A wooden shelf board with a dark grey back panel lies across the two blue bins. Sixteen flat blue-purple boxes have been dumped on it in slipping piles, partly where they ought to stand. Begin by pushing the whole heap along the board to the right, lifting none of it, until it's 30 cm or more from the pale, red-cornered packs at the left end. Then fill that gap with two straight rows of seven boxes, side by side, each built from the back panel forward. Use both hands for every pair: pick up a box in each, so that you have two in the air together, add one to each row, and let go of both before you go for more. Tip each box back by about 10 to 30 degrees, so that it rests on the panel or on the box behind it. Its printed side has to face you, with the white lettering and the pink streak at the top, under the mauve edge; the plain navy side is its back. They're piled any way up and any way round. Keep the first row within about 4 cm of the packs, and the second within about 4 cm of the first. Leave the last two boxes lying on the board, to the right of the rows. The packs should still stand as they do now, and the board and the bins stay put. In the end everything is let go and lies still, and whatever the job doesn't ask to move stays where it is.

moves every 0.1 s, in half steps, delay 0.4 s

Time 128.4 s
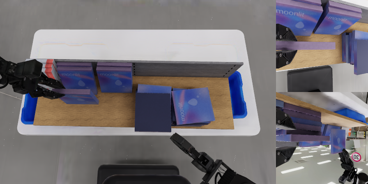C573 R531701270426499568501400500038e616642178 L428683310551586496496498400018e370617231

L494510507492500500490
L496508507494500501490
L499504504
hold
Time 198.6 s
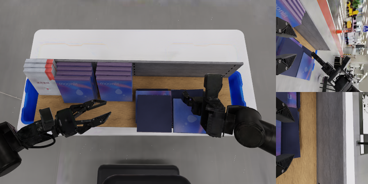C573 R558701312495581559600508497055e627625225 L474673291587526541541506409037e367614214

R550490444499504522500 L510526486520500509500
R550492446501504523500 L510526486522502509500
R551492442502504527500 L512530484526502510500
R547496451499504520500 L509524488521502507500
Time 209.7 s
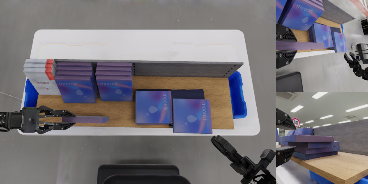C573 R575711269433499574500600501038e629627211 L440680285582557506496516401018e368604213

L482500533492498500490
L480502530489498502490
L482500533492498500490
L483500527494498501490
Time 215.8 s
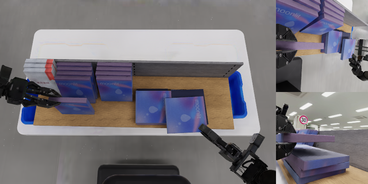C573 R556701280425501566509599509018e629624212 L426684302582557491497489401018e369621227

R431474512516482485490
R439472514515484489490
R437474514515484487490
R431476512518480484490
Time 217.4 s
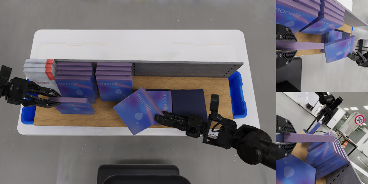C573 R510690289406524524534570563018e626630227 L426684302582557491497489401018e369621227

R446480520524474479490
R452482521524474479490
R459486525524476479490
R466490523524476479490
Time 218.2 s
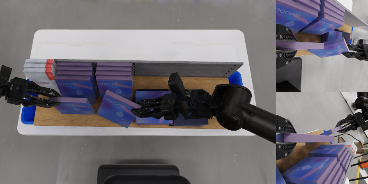C573 R492687295412548503524538589018e616634247 L426684302582557491497489401018e369621227

R489506510512484484490
R483498510513484487490
R490498506508492494490e484500517
R493500504508492492490
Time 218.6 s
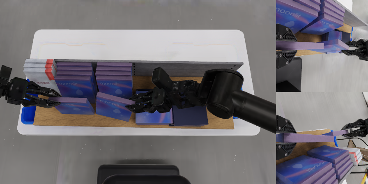C573 R489687298418558498516525595018e610632256 L426684302582557491497489401018e369621227

R490500506511488490490
R486496509513486489490
R489502510509490488490
R493500504505494495490
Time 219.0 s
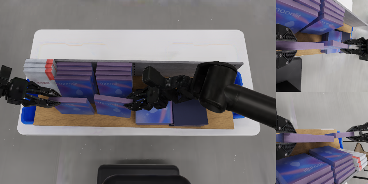C573 R486687299424565496508516598018e605630262 L426684302582557491497489401018e369621227

hold
hold
hold
hold
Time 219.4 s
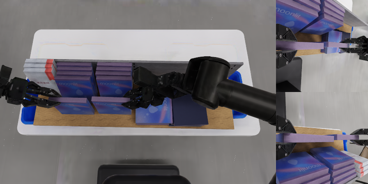C573 R484687301428569495503510599018e602629265 L426684302582557491497489401018e369621227

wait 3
R500510516 L500510516
R501518531 L501518529
R499518529 L501516529
R497516520 L496514526
R498514518 L497512522
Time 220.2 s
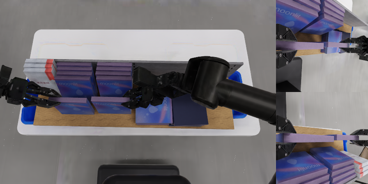C573 R485688303428569495503510599018e601629266 L426685304582557491496489401018e370623229

R498512516 L498510518
R497510514 L497508514
R496506507 L498506510
R499508506 L498506508
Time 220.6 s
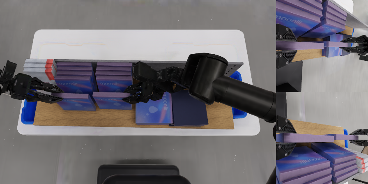C573 R485691307428569496503510599018e600630267 L426688308582557491497489401018e372626233

R498508508 L498508510
R498510508 L500510510
R497508505 L498508510
R497506503 L497506505
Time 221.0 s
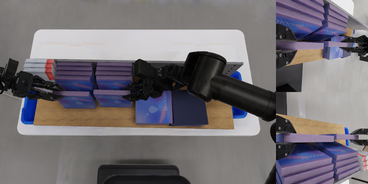C573 R485692310428569496503510599018e598631268 L426690310582557491497489401018e373629235

L498506501
L498506500
L498506501
L498506501
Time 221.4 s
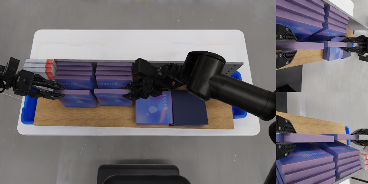C573 R485694311428569496503510599018e598631268 L426690312582557491496489401018e374630237

L498506500
L498506500
L498506500
L498506500
L498506500
L498506500
L498506500
L498506500
R500500498500500500514 L498506500498500501514
R500500498500500500507 L498506500498500501507
R500500500500500500506 L499504498498500500505
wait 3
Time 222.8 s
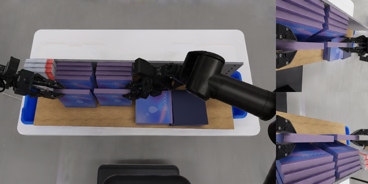C573 R484694311428569495503510599024e598631268 L426691312581557491497489401025e374630237

R504498507494500499500 L496498507494500501500
R507494514488500499500 L492496515489500502500
R507492520488500499500 L495494521490498500500
R507492522487500501500 L492494523488498499500
R510488519491500502500 L487492520490500500500
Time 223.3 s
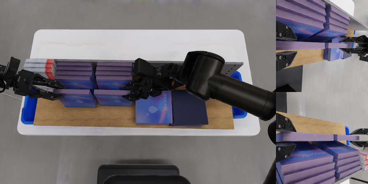C573 R485694311428569494503512599025e597631268 L426691312582557489496486401025e374631238

R514484518494502501500 L483486521494500501500
R521476513 L474482514
R528472513 L470478513
R540460512 L456468512
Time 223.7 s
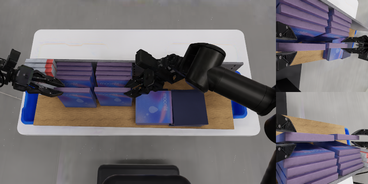C573 R487693314428568487502521598025e595630270 L424690315582556484496478403025e377633243

R549450512 L447460516
R532464512 L466472514
R511484507 L492490508
hold
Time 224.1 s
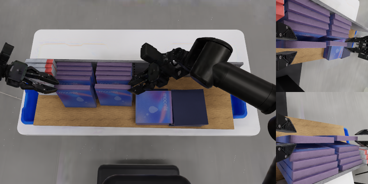C573 R493687315428568486503523597025e597627269 L416685317581556483496476403025e379632246

hold
hold
hold
R505504505500510498540 L528494488503494497513
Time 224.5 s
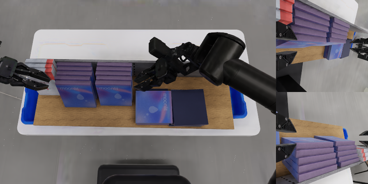C573 R496684317428568487503522597025e600625268 L413683319581556484497477403025e379631247

R508510508501522496540 L555490476508488492513
R511516505499526494535 L562490463508488492510
R512516503499524494518 L567492460506488491500
R511514505501524496508 L567490460506488491500
R511514507501526496500 L567492460506488493500
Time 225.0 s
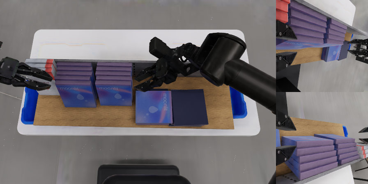C573 R497685318429570495514521597057e601625267 L420681317584553492503481402035e375628240

R511516505499526496500 L567492460506488491500
R509514504499524496500 L567492459506490491500
R511516505499524496500 L567494459506488491500
R511516505499524496500 L569492461508488492500
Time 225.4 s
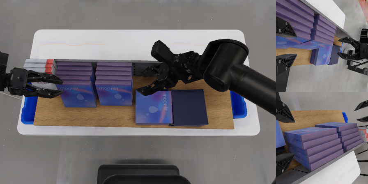C573 R499688320431572507531520593069e604627264 L432679312587549504512486402037e370622229

R511516505499526494500 L567492460506488491500
R511516505499526494500e501528488 L567490460507488489500
R509516504499524496500e501530488 L567490460506488491500
R505516503500524498500 L567492460506488491500
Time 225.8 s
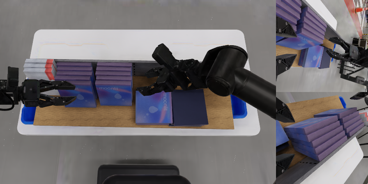C573 R502691322437575521550518584069e605630262 L447676305589542518523492403037e368614221

R505516503501524496500 L567490462507488489500
R510516502499524496500 L565492462507488489500
R509516504499526496500 L567490462506488491500
R507516504499526496500 L567488462506486491500
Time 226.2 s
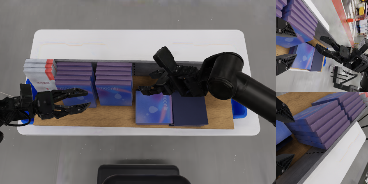C573 R504693323444577531564516575069e605634260 L459674300589535528531496405037e367611217

R507520504499530496500 L541492475504492493500
R511522507499534494500 L516498485
R509524504499536494500
R510526502499536494500
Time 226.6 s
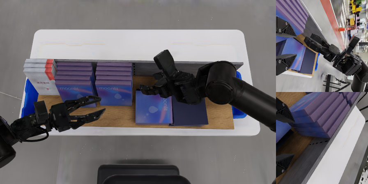C573 R508697326457579543580512558069e605638259 L473672293588527540541500409037e367610216

R508530500498536493500
R510530500498538493500
R508528502499538494500e466548496
R510530502499536494500e462546495
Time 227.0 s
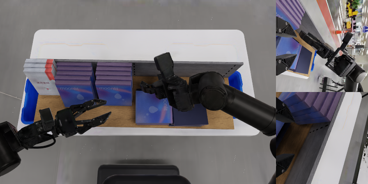C573 R512701328475581553594507534069e602644258 L474672292588526540541499409037e367611216

R506532501499530496500
R507536504499524496500
R502546499499514498500
R499552496
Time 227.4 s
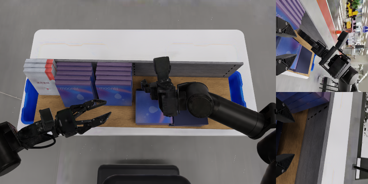C573 R515705330492581558599502510069e597650258 L474672292588526540541499409037e367611216

R499538479
R498520465
R498510456
R500508455498502500500
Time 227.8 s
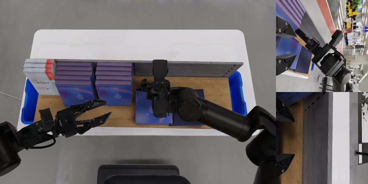C573 R516712331500581559600500499069e593656256 L474672292588526540541499409037e367611216

R500506455
R498508450e513500489
R499502452e513498491
R500496459
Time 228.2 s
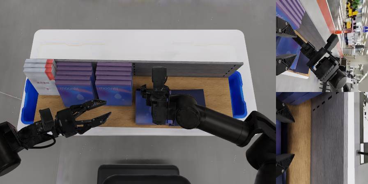C573 R516714323501581559600500498069e594658253 L474672292588526540542499409037e367611216

R510474484
R520458503
R545464527
R562482533502498500500
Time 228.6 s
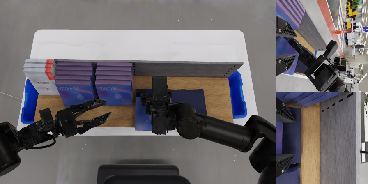C573 R516713316501581558600500498069e597657252 L474672292588526540542499409037e367611216

R575494532
R548494522
R546498521502500499500
R556500524500496500500e536460486
